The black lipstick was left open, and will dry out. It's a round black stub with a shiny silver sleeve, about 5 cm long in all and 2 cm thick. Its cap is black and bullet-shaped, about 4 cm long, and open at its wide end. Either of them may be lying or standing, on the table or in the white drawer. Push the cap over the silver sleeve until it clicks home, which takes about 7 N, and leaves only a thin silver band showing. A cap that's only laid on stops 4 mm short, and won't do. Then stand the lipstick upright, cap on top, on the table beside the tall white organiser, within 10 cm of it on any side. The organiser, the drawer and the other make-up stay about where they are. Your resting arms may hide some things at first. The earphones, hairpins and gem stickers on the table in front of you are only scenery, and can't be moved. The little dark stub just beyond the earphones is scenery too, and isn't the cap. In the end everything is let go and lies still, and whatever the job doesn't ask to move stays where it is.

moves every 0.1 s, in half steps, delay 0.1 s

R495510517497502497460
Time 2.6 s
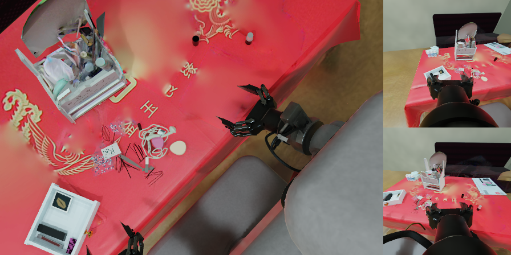C578 R523793334433558547556498583088e645717256 L452794259451560563580502560088e536717140

R491520536496502496460
R478538576493506490467
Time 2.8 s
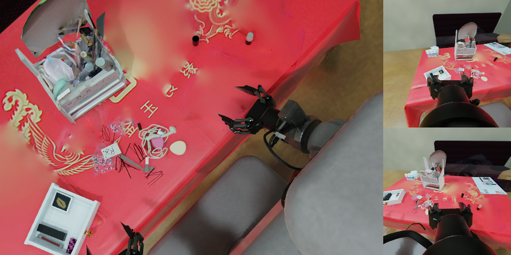C578 R522794336434560546557499582068e644720258 L452794259451560563580502560088e536717140

R471558605487508485486
R463556623487510485495e429586601
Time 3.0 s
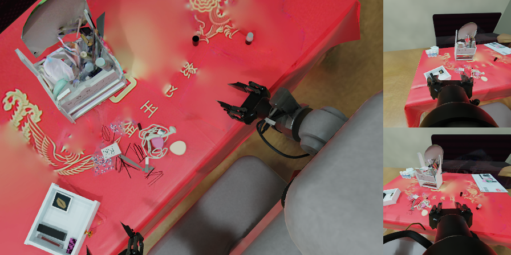C578 R520800344438565545559499581047e639726263 L452794259451560563580502560088e536717140

R468558624488510483500e426572612
R466562622488508483500
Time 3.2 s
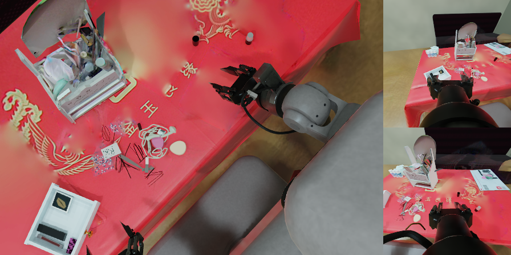C578 R516806356444570544561500579044e631735273 L452794259451560563580502560088e536717140

R468564621487510485500
R473554601488508486500
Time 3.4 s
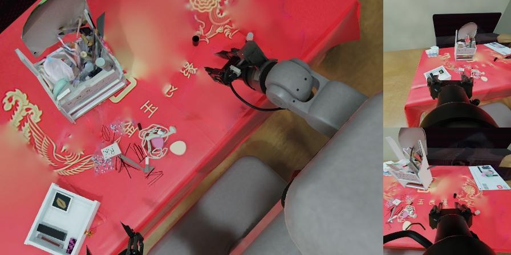C578 R512812368449575542564501577044e624740285 L452794259451560563580502560088e536717140

R484546587493506485500
R490534554496504490500
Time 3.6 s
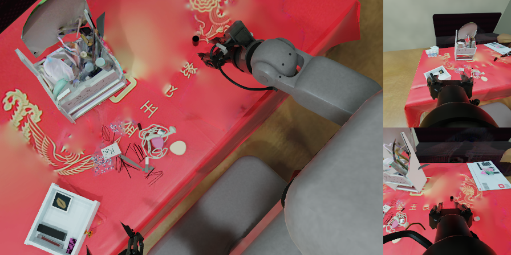C578 R509816378454579540566501575044e620741300 L452794259451560563580502560088e536717140

R495522534497502494500
R500514511e496490530
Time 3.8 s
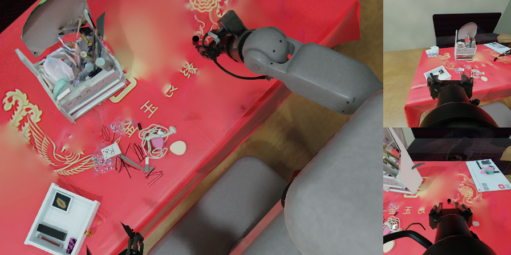C578 R508819383456581539567500574044e617739308 L452794259451560563580502560088e536717140

R503504508e502492518
hold
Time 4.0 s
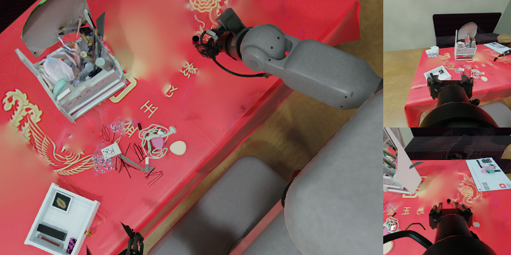C578 R508820384457581539567500574044e617739311 L452794259451560563580502560088e536717140

hold
hold
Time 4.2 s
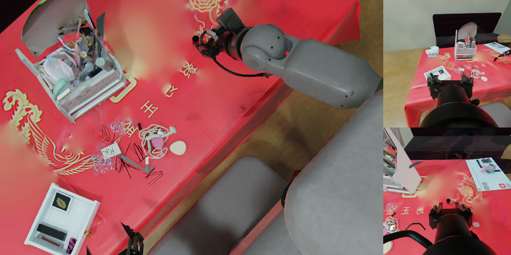C578 R508820384457582539567500574044e617739311 L452794259451560563580502560088e536717140

hold
R496514504
R492526509
R485542513e480496533
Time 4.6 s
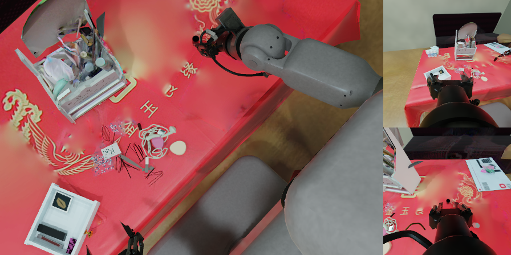C578 R508822385457581539567500574044e616739312 L452794259451560563580502560088e536717140

R479550519e471494542
R489538520
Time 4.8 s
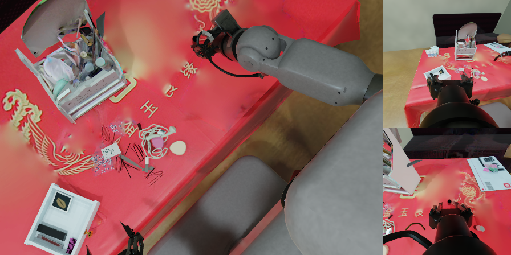C578 R505826386456581539567501574044e614739315 L452794259451560563580502560088e536717140

R495524511
R494512503
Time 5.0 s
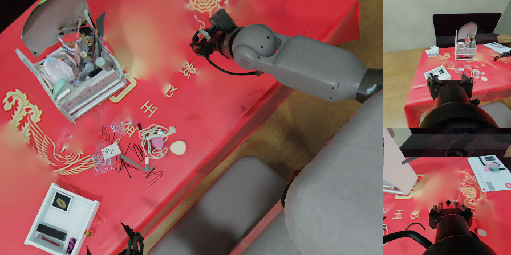C578 R504829388457582539567500574044e611738317 L452794259451560563580502560088e536717140

R497504500e500494511
Re503492511
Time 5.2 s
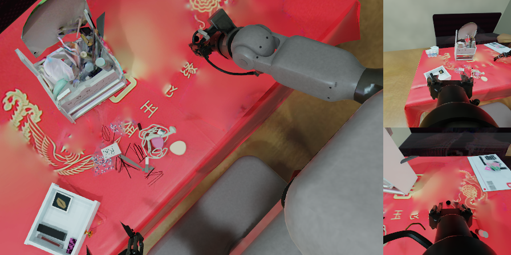C578 R504830388457582539567500574044e611738318 L452794259451560563580502560088e536717140

hold
hold
